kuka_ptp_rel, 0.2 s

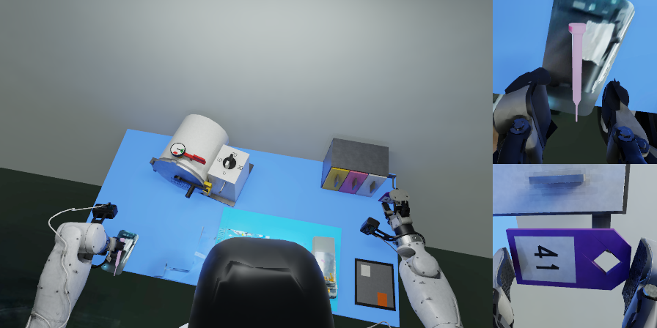R joints -76 -29 63 -72 -112 23 -14, 543 -467 125, 98 19 -6, 7 -5 100, 93. L joints 90 -41 -97 -106 39 7 -86, 341 440 63, 18 0 -98, 1 -100 0, 40. Camera 64 4 1167, 48 2 -87, 5 -100 1

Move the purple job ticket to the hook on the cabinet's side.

R: PTP_REL {A1 2.09, A2 -1.09, A3 -0.19, A4 1.76, A5 -0.67, A6 -1.22, A7 -0.92}
R: GRIP(86.9)
